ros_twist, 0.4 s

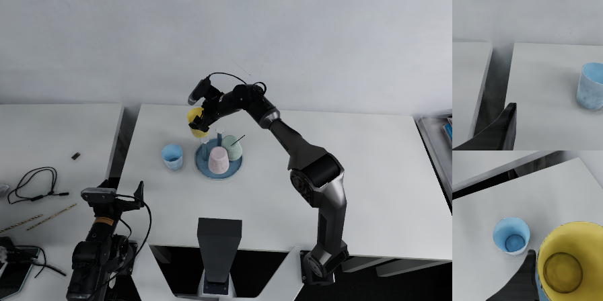R 386 80 247, 25 63 -74, 93 -38 -1, 75. L 177 294 159, 95 -2 -32, -1 -100 3, 103. Camera -142 -15 900, 53 1 -85, 5 -100 2

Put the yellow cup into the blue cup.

right_twist: {linear: {x: -0.022, y: 0.067, z: -0.009}, angular: {x: -0.01, y: 0.01, z: 0.04}}
right_gripper: {position: 0.070}
left_twist: {linear: {x: 0.000, y: 0.000, z: 0.000}, angular: {x: 0.00, y: 0.00, z: 0.00}}
left_gripper: {position: 0.103}
